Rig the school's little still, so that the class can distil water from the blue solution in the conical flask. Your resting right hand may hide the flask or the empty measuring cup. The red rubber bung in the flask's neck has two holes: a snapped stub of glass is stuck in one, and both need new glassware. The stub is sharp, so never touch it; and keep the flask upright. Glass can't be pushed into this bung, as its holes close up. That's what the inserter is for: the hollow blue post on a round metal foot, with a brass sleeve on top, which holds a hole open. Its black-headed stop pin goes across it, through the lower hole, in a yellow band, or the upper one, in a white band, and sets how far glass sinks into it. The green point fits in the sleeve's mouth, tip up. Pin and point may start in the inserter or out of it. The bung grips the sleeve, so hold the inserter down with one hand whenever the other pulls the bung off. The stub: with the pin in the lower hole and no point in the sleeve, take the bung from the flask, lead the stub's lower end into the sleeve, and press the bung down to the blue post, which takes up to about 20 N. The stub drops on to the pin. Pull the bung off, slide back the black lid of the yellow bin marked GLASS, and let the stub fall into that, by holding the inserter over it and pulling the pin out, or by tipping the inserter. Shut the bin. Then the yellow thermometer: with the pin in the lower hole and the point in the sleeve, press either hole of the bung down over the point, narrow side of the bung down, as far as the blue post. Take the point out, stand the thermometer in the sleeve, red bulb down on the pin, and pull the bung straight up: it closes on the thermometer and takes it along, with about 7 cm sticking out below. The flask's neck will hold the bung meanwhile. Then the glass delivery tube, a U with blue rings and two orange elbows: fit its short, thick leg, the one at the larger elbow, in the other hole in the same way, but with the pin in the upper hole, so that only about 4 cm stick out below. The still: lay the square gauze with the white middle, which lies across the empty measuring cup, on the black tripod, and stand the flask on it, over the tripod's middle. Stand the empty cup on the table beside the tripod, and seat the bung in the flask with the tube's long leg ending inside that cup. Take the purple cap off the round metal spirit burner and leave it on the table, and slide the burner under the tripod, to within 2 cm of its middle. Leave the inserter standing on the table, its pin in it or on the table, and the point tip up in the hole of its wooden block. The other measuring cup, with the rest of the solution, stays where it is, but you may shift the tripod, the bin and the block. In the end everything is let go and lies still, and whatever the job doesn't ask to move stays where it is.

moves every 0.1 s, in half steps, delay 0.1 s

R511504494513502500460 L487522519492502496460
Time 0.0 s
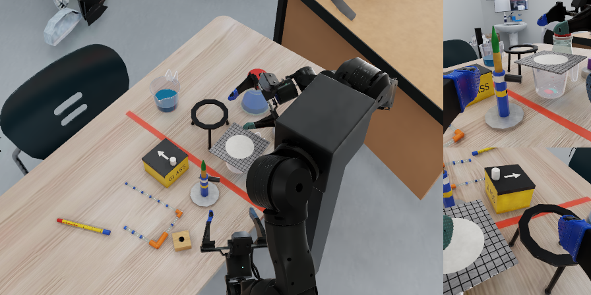C556 R511762458411527464459487591092e599723444 L507765386489483598599510513092e534728324

R523508487524504501460 L474542534482502494460
R526508484523502500460 L472538538485502497464
R524506485526504500466e532466505 L475538539486502496483
R526504487530504502479e534464504 L473548543482504494494
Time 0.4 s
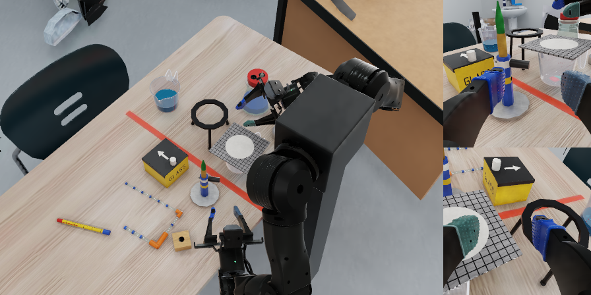C556 R514763457409531474464470589033e603721443 L502773392489496599599507511043e531731327

R526510479522500498492 L475540539486504496500
R525510480522502498500 L472538541486504496500
R526508484528504500500 L471546544482504494500
R524506485523502500500 L473538540486502496500
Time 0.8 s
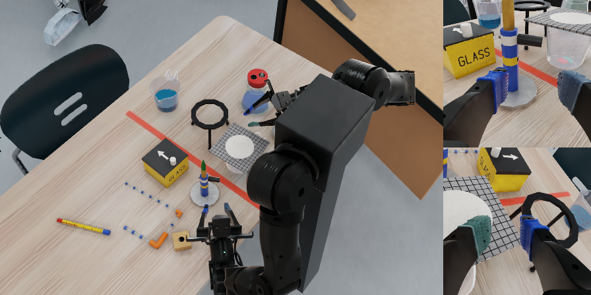C556 R519765453409536482466455582025e609716441 L496783400491509599600504508043e527735333

R523506484523502500500 L472538541486502496500
R526504487528504500500 L471546544481504492500
R523506484523504500500 L474538541485504494500
R526506484527504501500 L485516525
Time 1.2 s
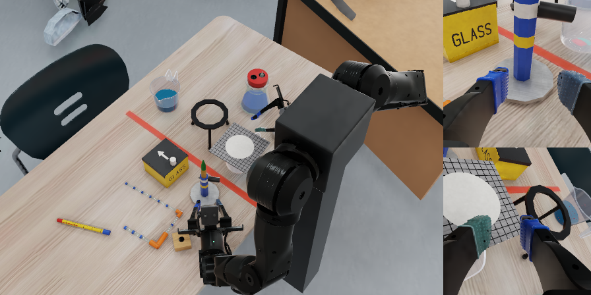C556 R524767450408539490467441574025e613713438 L491791407493520598600500507043e523739339

R530506483535506502500 L498504510
R535510477536506499500 Le489496496
R532508476534506501500 Le489496493
R531508478535506502500 L500504497
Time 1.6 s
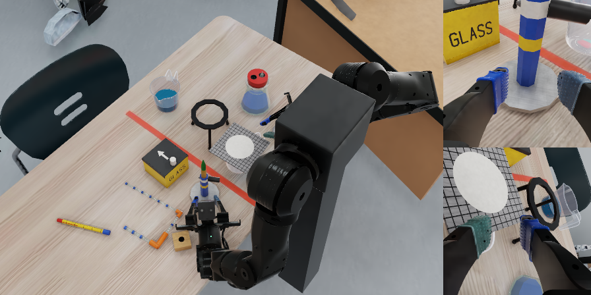C556 R530768448408539505470423556025e616711433 L492791409494520598600498506043e521739341

R531512478535506502500 L493502495
R531516478532506502500 L495500497
R532522479533508499500 L496502495
R526524481533508499500 L497500497
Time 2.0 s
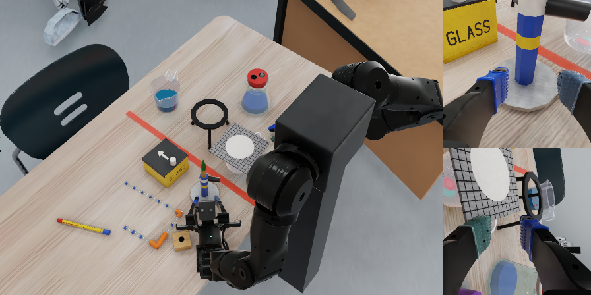C556 R535770445408533519474409533025e618712425 L491791409494520598600498506043e520739340

R520524484528506500500e494524438 L497500497
R515520490518506501500e493522444 L497500497
R510518500513506500500 L496500498
R504516502514504499500 L495500497
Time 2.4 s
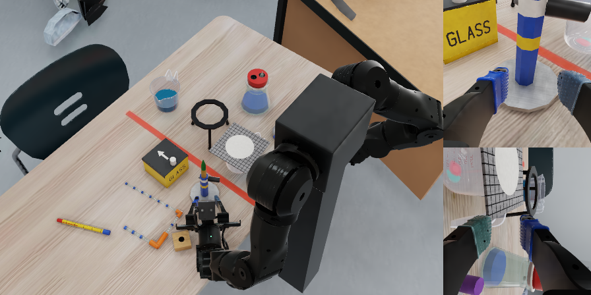C556 R538774442408530526475405520025e617716417 L491791409494520598600498506043e520739340

R501518502514504499500 L496502495
R498514504514504501500 L497502497
R501514504514504501500e482522468 L497502497
R503512503511502501500e485516471 Le489496493
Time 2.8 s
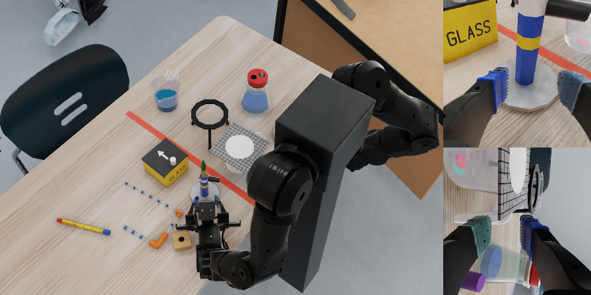C556 R538777442409527531475404510025e615719413 L491791409494520598600498506043e520739340

R503506503 Le489496493
L499502496
L496502495
L495500497
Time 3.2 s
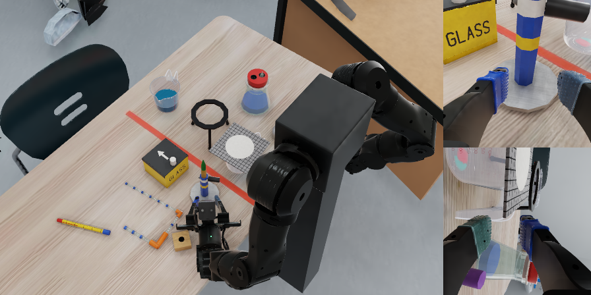C556 R539778442409526532475403508025e613720410 L491791409494520598600498506043e519739340

L496500498
L497502497
L497500497
hold
L497500497
hold
L497500497
hold
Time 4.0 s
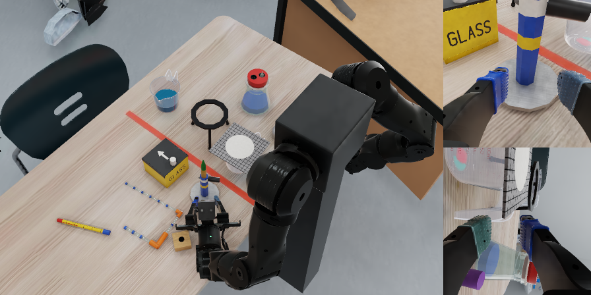C556 R539777442409526532475403508025e613721410 L491791409494520598600499506043e519739340

hold
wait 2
R484504505 L495506517
R474510509 L494510531
R471508508 L493508536
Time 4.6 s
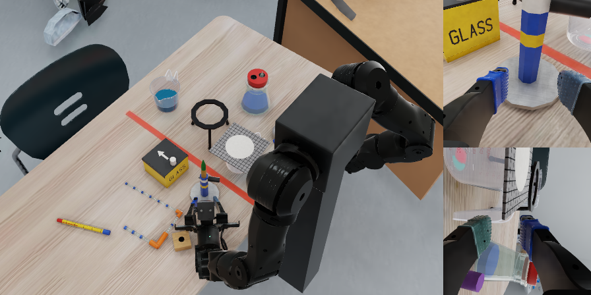C556 R536778444409525533476403507025e612722411 L489793410494521598600500506043e518739341

R477510503 L499506534
R486508499 L499504521
R487506497 L502502519
R487506497 L502504519
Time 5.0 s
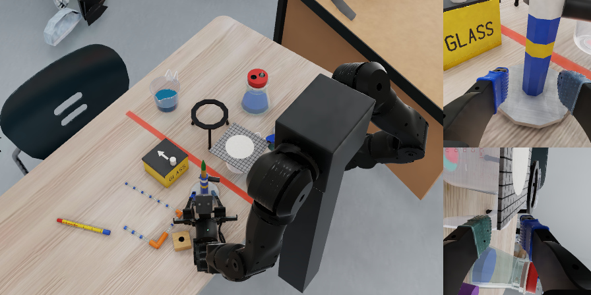C556 R533779445409525533476403507025e609725411 L489793414494521598600500506043e517740345

R486506499 L505504522
R487506500 L502502522
R487506497 L504502520
R489506496 L504502517
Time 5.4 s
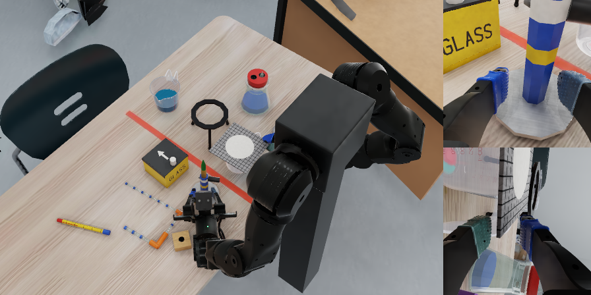C556 R530779446409525533476403507025e608726411 L488794417494521598600500506043e516741348

R493506495 L504502512
R497504497 L503500507
R499502496 L504500505
R499502496 L504500505
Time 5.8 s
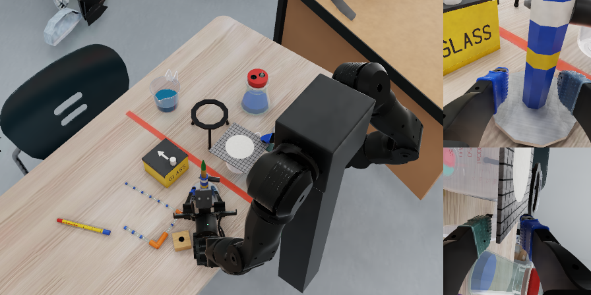C556 R529780446409525533476403507025e608726412 L488794418494521598600500506043e516741349

R499502496 L504500505
R499502496 L504500505
R499502496 L505500506
R499502496 L505500506
R499502496 L505500506
R499502496 L504500505
R499502496 L504500505
L504500505
L504500505
L504500505
L505500503
L505500506
L504500505
L503500503
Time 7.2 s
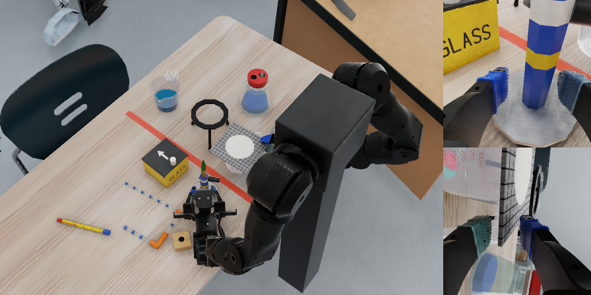C556 R529780446409526532476403508025e608726412 L489794419494521598600500506043e516741349

L504500502
hold
L503500503
hold
L503498503
L504500502
L504500502
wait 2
R500500500500500500474 L504500502500500500460
R500500500500500500474 L504500502500500500460
R501500502500500500487 L501500502500500500472
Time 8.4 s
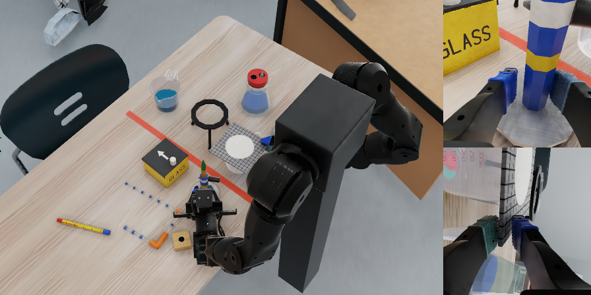C556 R529779446409524533477403507006e608726412 L489794419494521598600500506022e516741349

R503504500497500497494 L501500502502500499479
R503504500497500497494 L501498502502500499479
R502504499499500498494 L503502500500500500479
R502504499
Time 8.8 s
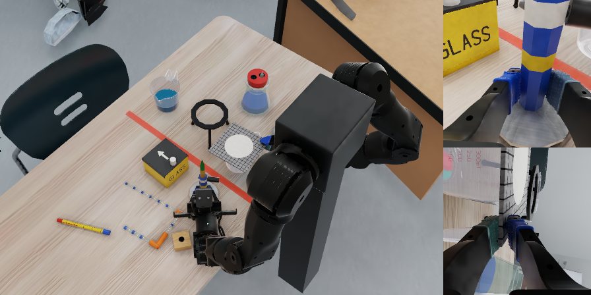C556 R529779446409525533477403508006e608726412 L489794419494520598600500506022e516741349

R503504497
R504480499 L500502500499488498490
R504452499 L500502500499476498490
R504438502 L502500499502470499490
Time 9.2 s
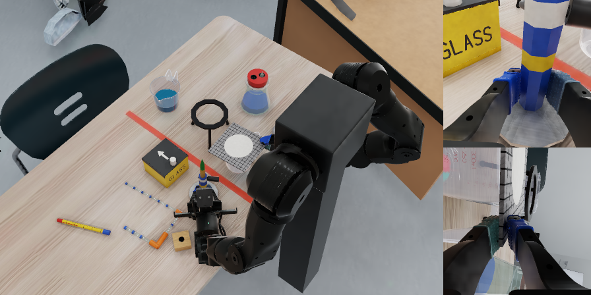C556 R528775445409525532476403509004e610724412 L488794419487521597599501513022e519741349

R502438509 L502500496502470499490
R491454536503492503500 L502500499500474497490
R478466562505484509500 L502500499500476497490
R479480566507486505497 L504500499500482497490
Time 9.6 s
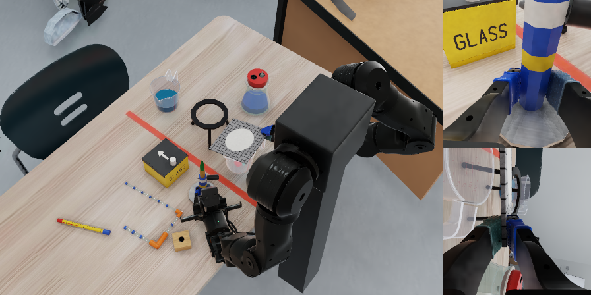C556 R527767450407525526477403509003e613721416 L488794419469521593595501531022e525742348

R472488561505486503497 L502500499500490497490
R463492556504484505497 L502500499
R461490560505486506497
R462494554502484506497
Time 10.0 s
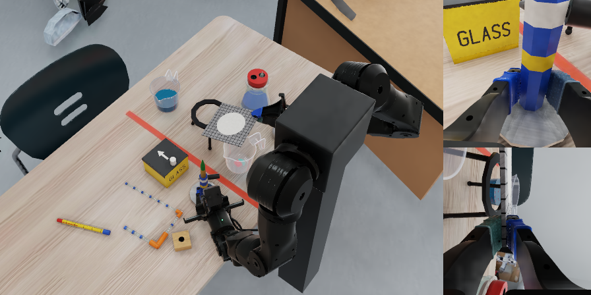C556 R520765462404521517479402504003e607725427 L488794419466521592594500535022e528742348

R457498555502482506497
R459496557504486505497
R465496552504488505497
R469500541501488504497
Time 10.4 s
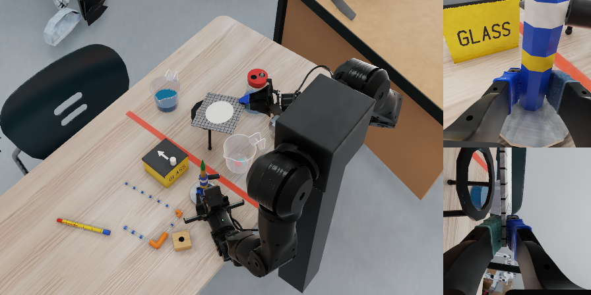C556 R512765472402518506482402501003e598728436 L488794419466521592594500535022e528742348

R472498535501492504497
R476498527501492504497
R484498521500494503497
R490504513
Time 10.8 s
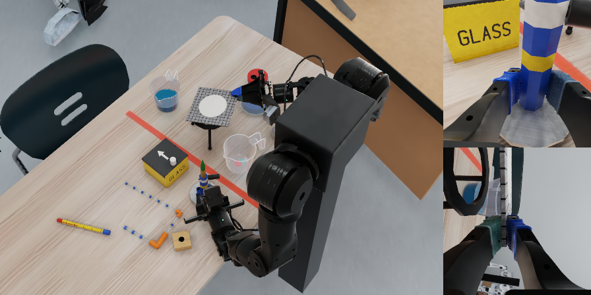C556 R507765478401517500483401500003e590730441 L488794419466521592594500535022e528742348

R494510505
R496514501e477512493
R496512501e477512493
R496508508501500504497
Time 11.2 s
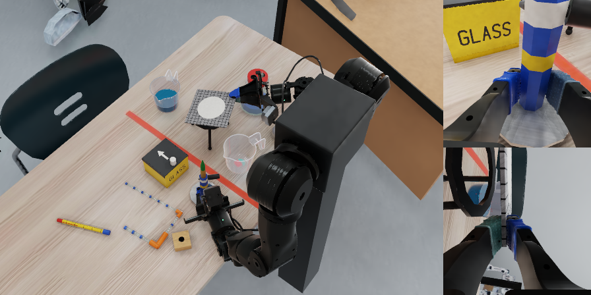C556 R507769477402518499482402501003e587731442 L488794419466521592594500535022e528742348

R496506508
R498504507
Le489500496
R498496501 Le489500496
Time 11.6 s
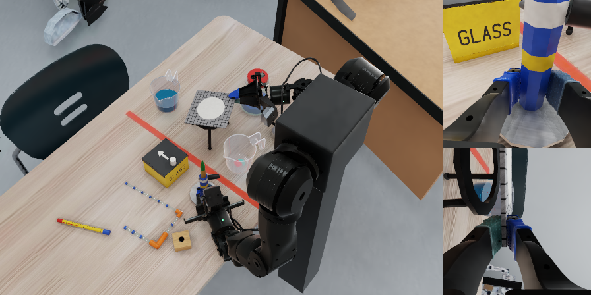C556 R507770479401517499483401501003e584732442 L487794418464521591593498538022e528742348

R497494500 L504502502
R497494500
R497494500
R498494501
R498494501
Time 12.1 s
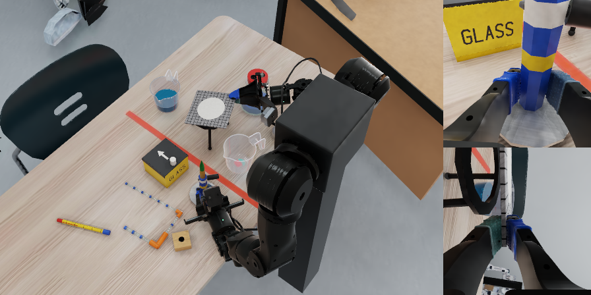C556 R507770479401517499483401501003e584732442 L488794418464521591593499537022e527742347

R498494501
R498496501
R497496500
R497494500
R497494500
R498494501
R498494501
R498496501
R498496501
R497494500
R497494500
R498494501
R498494501
R498496501
R498496501
R497494500
R497494500
R498494501
R497504503 L500500500500500500521
R495514504 L500500500500500500521
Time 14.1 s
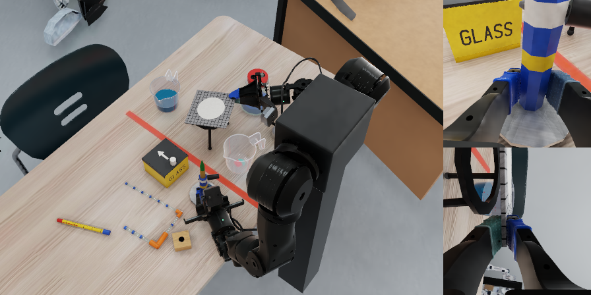C556 R506771479401517499483401500003e583732443 L488794419465521591593499536025e527742347

R495520504 L500498500500500500517
R494522502
R496512501 L510488474
L518478446
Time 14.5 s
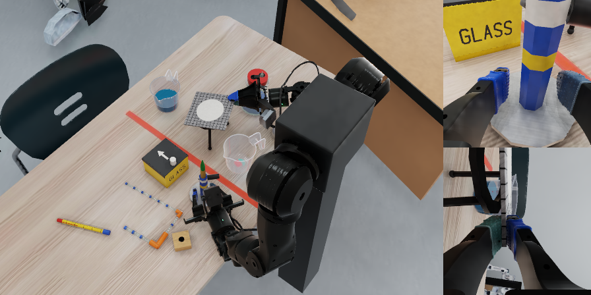C556 R505774480401516500484401500003e579733443 L488793418466520592594500535042e528741345

L526478427
L521462437496496498500
L516444453495494497500
Re492506493 L510452471
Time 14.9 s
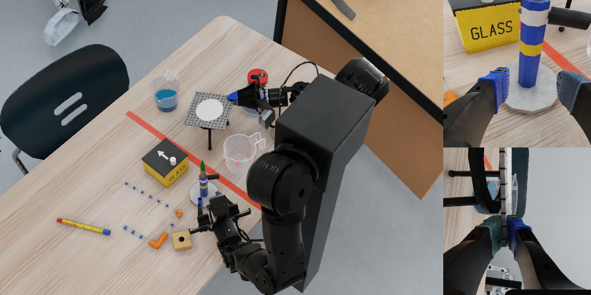C556 R505774480401516500484401500003e578733443 L493786408465523591593499536042e533736334

Re491506492 L504450489494494499500
L494438502490492498500
L493424508496492498500
L495450504
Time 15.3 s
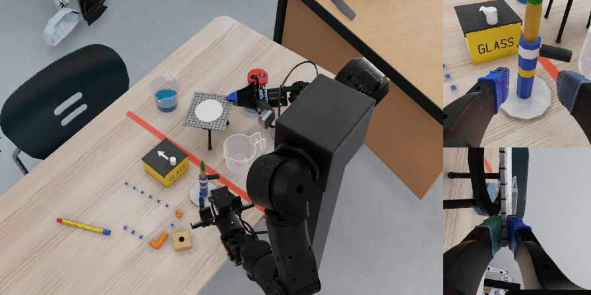C556 R505774480401516498484401499003e577733443 L493775408463528588592499539042e538731327

L497460503497496500500
L494462499496494498500
L494458502499494498500
L496470501
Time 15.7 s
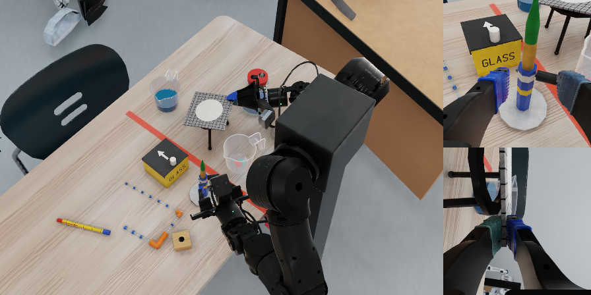C556 R505774480401516499484401499003e577733443 L493768409462531587591499541042e540728325

L494474499497496500500
L493478498
L494480499
L494482499500496500500
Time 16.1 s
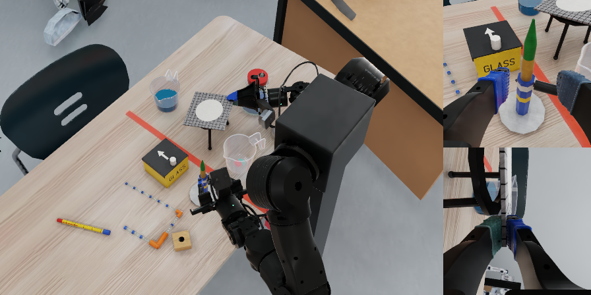C556 R505774480401516499484401499003e577733443 L493764410461533586591499541042e540727324

L494482499
L494482499499496498500
Re491504495 L496488498
Re492504493 L495492497
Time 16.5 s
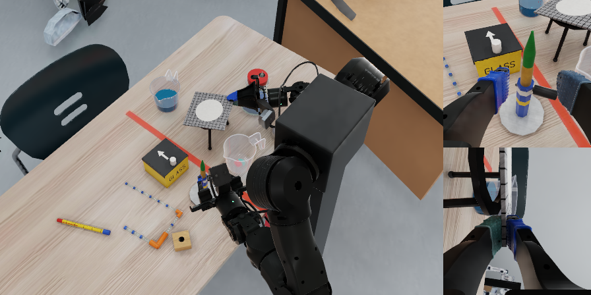C556 R505774480401516499484401499003e577734442 L492762410461534585591499542042e541726324

L496498495
L496498495
L495498497
L495498497
L495498497
L496496498
L496496498
L495498497
L495496497
L495496497
L495496497
L496496498
L496496498
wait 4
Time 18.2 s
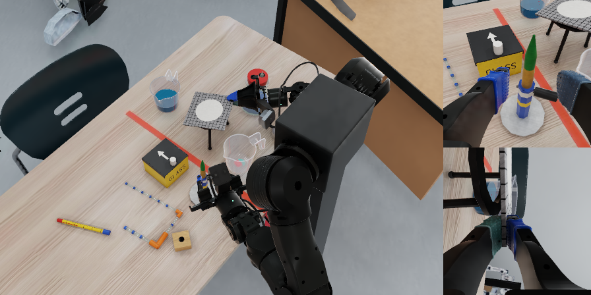C556 R505774480401516499484401500003e576734442 L492761410460534585590499543042e541726323

hold
hold
R501500502501500502523
R501500502501500502523
R500502500500500500516
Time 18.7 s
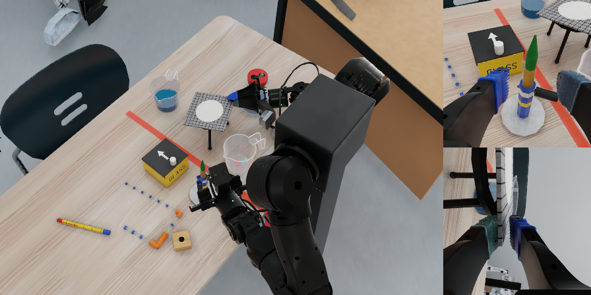C556 R506775479401516499484401500022e576734442 L492761410460534585590499543042e541726323

R497496500
R527496501
R555498504
R554490510493506495500
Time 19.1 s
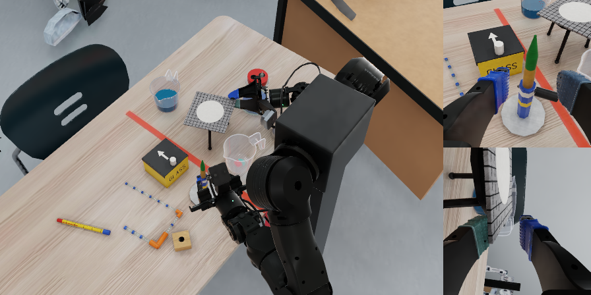C556 R510774479401515498485401500025e579734440 L492761410460534585590499543042e541726323

R533476515487514493500
R499452514482518494500
R483442517477520490500
R477434516475520492500
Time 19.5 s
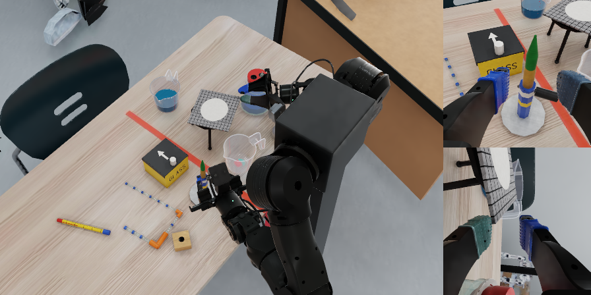C556 R513768483403523508478404518025e589733436 L492761410460534585590499543042e541726323

R477434516475520492500
R479440509474520490500
R480444504476520489500
R484454493474522487500e494512477
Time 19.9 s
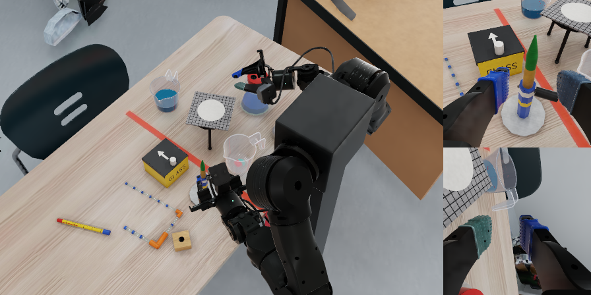C556 R509757486408534518475412540025e592734433 L492761410460534585590499543042e541726323

R486460483474522490500e487516472
R488468469471522493500
R491476464471522490500
R494482451472520491500
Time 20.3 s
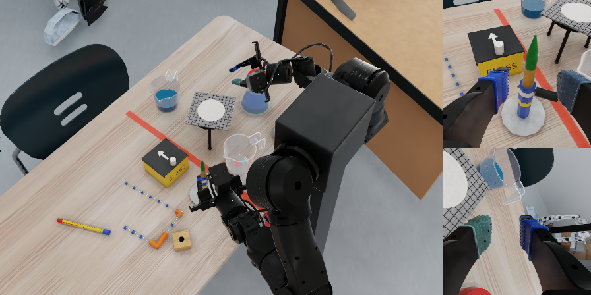C556 R507751482415546525477425562025e591735428 L492761410460534585590499543042e541726323

R497490443473520489500
R500502430472518484500
R499500429474516487500
R495500427471518490500
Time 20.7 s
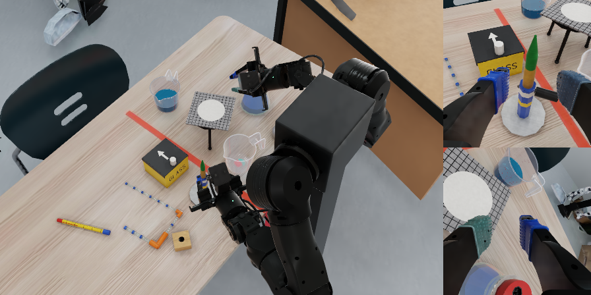C556 R508750471424559528483441579025e591736425 L492761410460534585590499543042e541726323

R495500427470520488500
R496496428471520490500e473512473
R495494430471520493500e479508486
R494494433472518491500
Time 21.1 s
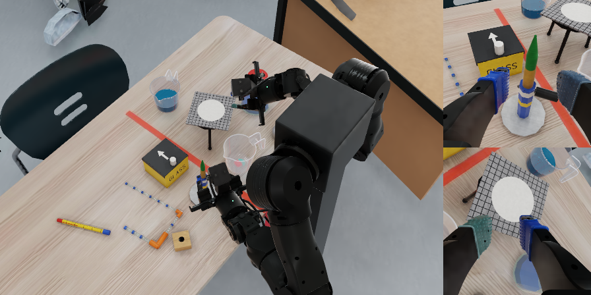C556 R509752458435572526493461592025e585739418 L492761410460534585590499543042e541726323

R492494429471518493500
R496498431471520493500e473506489
R498504434472518491500e483502498
R505516439478514492500
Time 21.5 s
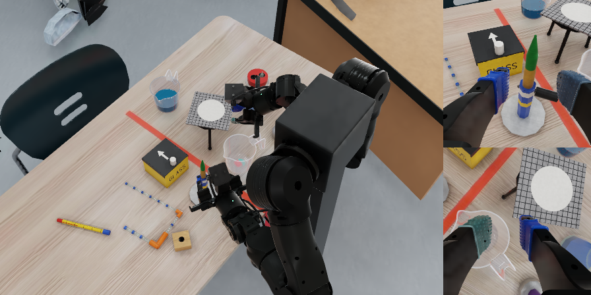C556 R509753445444581519506481598025e581740414 L492761410460534585590499543042e541726323

R509526441479514494500
R520546445485508494500e545490489
R524556457492504496500e565484504
R530556470495500494500
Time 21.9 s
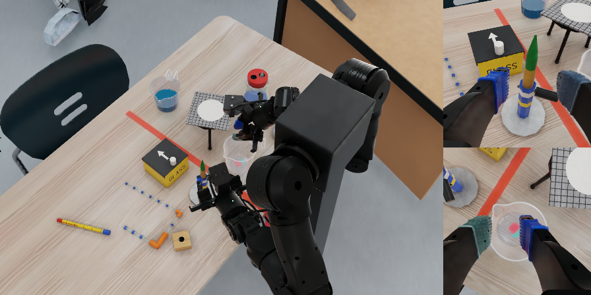C556 R511759436447583516513489599025e585739411 L492761410460534585590499543042e541726323

R524548473496498495500
R519540482
R517536483e532486508
R516530487e524490511
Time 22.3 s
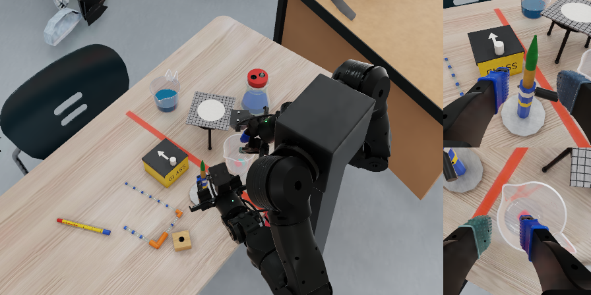C556 R515767433447584515513490599025e593736411 L492761410460534585590499543042e541726323

R513526487
R511522488
R510518490
R509516492
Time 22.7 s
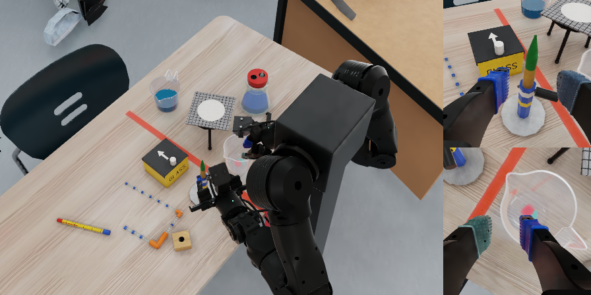C556 R516771431447584515513490599025e596734411 L492761410460534585590499543042e541726323

R510518490
R510518490
R508514491
R505506493
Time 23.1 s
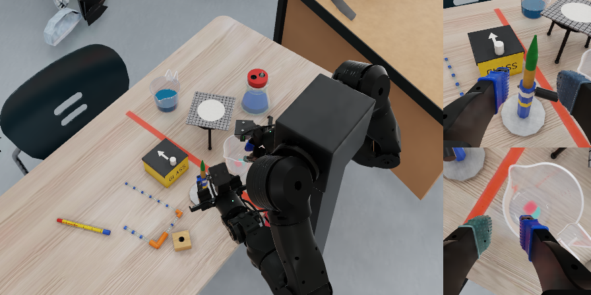C556 R518773431448584515513490599025e598734411 L492761410460534585590499543042e541726323

R502504496
R502504496
R502502496
R502502496
R502502496
R502502496
R502502496
R502502496
R502502496
hold
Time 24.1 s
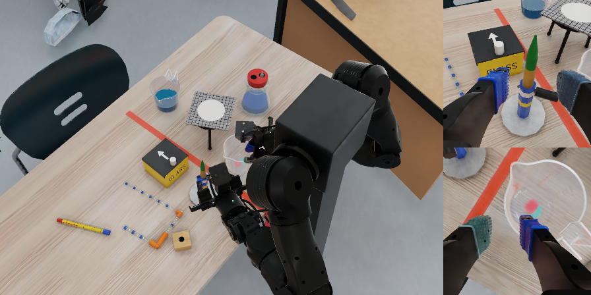C556 R518773430448584515513491599025e598734411 L492761410460534585590499543042e541726323

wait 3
R488518502
R481530505
R478530505
R477522503
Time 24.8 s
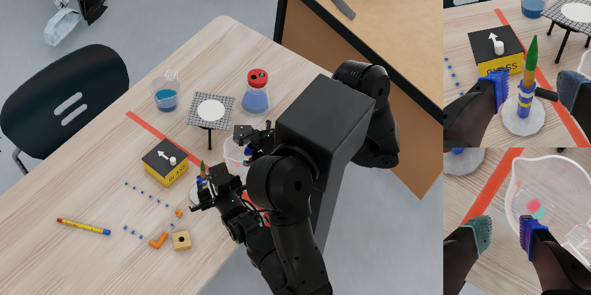C556 R516779430449585514512490599025e596734411 L492761410460534585590499543042e541726323

R484512503
R485508504
R485508504
R484510503
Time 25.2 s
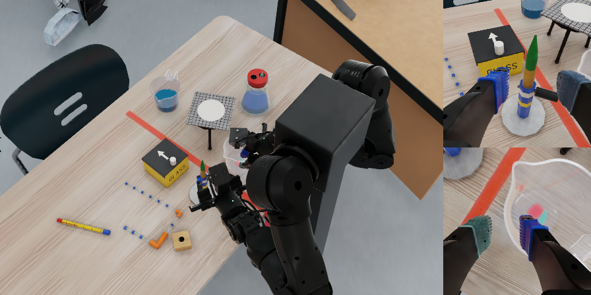C556 R514782431449585514512490599025e594735412 L492761410460534585590499543042e541726323

R486510501e490506516
R484510503e491506518
R487510506
R493506503
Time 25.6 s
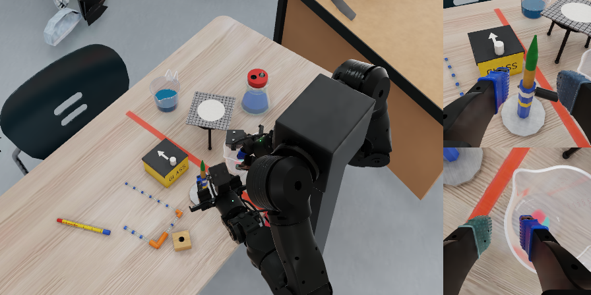C556 R512784431449585514512491599025e593736413 L492761410460534585590499543042e541726323

R494500502
R493498501
R493498501
R493496501
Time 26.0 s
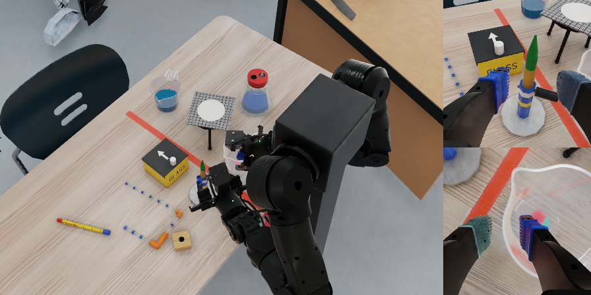C556 R512785431449585514512490599025e592736414 L492761410460534585590499543042e541726323

R494496502
R494496502
R493496501
R493496501
R494496502
R494496502
R494496502
R494496502
R493496501
R496496501
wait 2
